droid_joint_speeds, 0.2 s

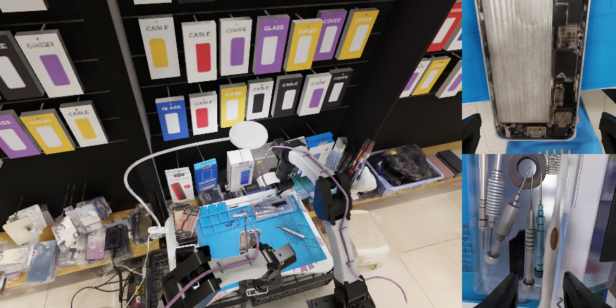R joints 8 135 120 -77 -10 -91, 446 -221 78, -4 17 -98, 99 15 -2, 33. L joints -73 117 82 -53 -6 -70, 127 -52 33, 11 1 -99, -5 -100 -1, 90. Camera -139 99 1000, 66 -14 -74, -21 -98 0

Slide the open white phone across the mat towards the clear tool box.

[0.00, 0.00, 0.00, 0.01, 0.00, 0.00, 0.65, 0.01, 0.05, -0.05, 0.10, 0.00, 0.01, 0.00]
